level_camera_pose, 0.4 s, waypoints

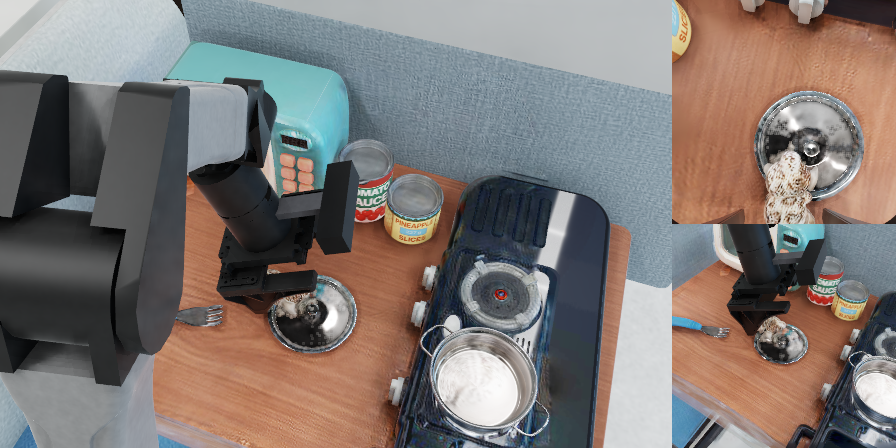R -83 626 378, 33 94 -5, -11 -1 -99, 66. Camera 649, 0 81 59, 100 0 0
R479657345533594495489499401066

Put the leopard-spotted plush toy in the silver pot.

R480657344533594494489498401067
